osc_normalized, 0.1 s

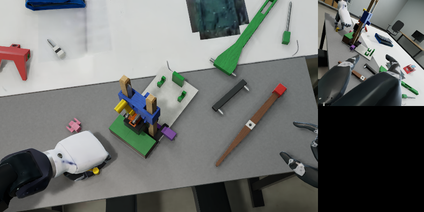R 320 -249 177, 52 84 -16, 77 -38 51, 57, tips 21 83 175, 23 157 190, 2 93 123, -16 98 125, -34 101 121. L 330 155 16, -23 -12 -97, 45 -90 0, 12, tips 10 95 168, 13 131 178, 20 94 118, 37 92 111, 53 94 119. Camera 182 26 1018, 27 -3 -96, -11 -99 0

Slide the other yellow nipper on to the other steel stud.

[0.000, 0.000, 0.000, 0.000, 0.000, 0.000, -0.32, 0.000, 0.000, 0.000, 0.000, 0.000, 0.000, 0.000, 0.000, 0.000, 0.000, 0.000, 0.000, 0.000, 0.000, 0.000, 0.002, -0.008, 0.051, -0.011, 0.002, -0.004, 1.00, 0.000, 0.000, 0.000, 0.000, 0.000, 0.000, 0.000, 0.000, 0.000, 0.000, 0.000, 0.000, 0.000, 0.000, 0.000]
